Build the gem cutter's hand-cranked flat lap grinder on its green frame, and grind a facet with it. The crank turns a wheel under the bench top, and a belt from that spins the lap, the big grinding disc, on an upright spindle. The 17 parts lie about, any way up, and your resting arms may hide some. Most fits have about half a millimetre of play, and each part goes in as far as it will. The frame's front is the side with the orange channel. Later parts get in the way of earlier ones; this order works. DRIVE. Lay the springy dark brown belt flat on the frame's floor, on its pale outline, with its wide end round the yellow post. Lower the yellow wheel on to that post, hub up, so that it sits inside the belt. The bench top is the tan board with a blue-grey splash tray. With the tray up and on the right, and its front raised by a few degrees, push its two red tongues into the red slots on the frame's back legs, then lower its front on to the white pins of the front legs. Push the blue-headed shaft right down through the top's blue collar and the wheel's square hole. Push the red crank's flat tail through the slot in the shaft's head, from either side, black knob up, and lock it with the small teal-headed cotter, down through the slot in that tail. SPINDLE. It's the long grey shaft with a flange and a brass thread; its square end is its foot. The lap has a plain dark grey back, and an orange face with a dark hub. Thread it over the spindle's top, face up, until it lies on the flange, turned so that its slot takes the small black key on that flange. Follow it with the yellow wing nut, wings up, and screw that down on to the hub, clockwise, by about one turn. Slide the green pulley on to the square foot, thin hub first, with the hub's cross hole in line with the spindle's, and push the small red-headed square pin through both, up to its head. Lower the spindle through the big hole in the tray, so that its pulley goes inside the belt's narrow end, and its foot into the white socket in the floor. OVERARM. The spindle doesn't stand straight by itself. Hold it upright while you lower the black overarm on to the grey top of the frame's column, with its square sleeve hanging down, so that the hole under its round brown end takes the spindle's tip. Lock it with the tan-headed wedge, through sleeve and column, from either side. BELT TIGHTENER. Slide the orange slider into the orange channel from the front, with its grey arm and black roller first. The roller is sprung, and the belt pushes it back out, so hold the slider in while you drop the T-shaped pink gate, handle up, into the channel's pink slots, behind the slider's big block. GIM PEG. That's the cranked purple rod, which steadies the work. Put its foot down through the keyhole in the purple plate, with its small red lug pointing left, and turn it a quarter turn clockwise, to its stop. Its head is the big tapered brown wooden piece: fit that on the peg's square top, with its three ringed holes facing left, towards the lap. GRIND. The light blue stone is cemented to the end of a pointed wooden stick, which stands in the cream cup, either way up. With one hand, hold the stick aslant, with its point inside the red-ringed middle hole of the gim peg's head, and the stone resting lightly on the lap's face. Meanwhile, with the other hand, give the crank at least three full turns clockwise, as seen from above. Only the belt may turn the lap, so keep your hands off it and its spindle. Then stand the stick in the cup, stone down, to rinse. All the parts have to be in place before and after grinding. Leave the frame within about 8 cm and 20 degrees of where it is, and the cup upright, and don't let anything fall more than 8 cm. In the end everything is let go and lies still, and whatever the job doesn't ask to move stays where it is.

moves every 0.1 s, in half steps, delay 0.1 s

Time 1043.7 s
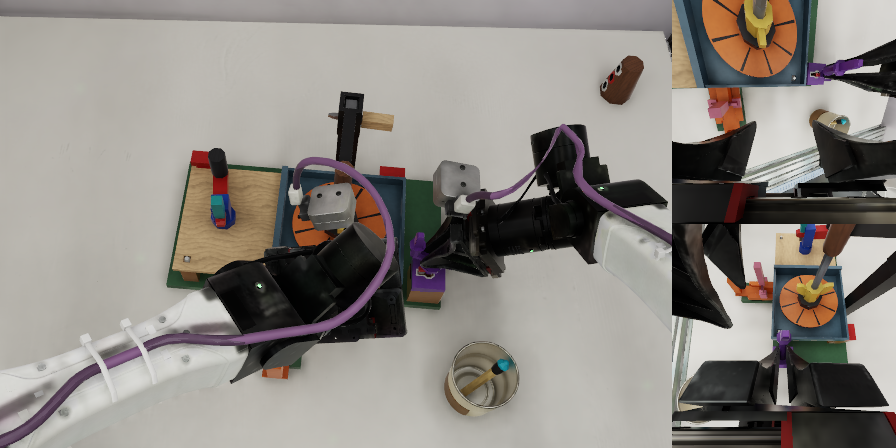C564 R533693339416555503503499600010 L516693318533578554593464496091

L549482506513498458500
L544476506513498463500
L544474506512498465500
L540476505511498466500
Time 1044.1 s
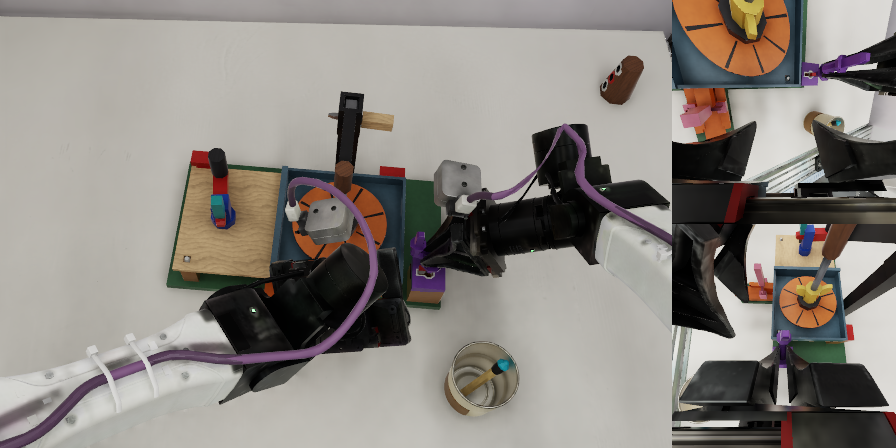C564 R533693339416555503503499600010 L519696318539573556589455495091

L537480503509498468500
L535480502508500469500
L532474502508500474500
L529468503507500478500
